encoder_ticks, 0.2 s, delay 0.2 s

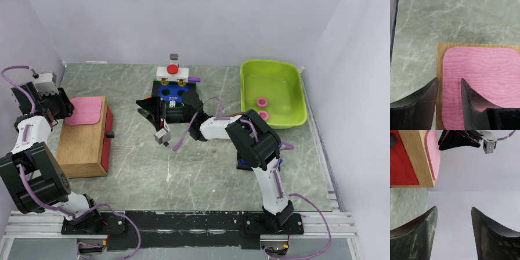R joints 42 125 72 52 -52 -90, 354 160 193, -7 100 0, 0 0 100, 45. L joints 27 85 55 -8 24 8, 383 434 152, 83 -2 -56, 7 -99 13, 31. Camera -178 0 946, 51 -3 -86, -1 -100 4
2527,3471,2872,2644,1454,1030,45,2360,3010,2669,1960,2319,2142,31

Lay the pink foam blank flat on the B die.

2560,3595,2940,2692,1489,1029,46,2304,2975,2632,1963,2278,2102,30
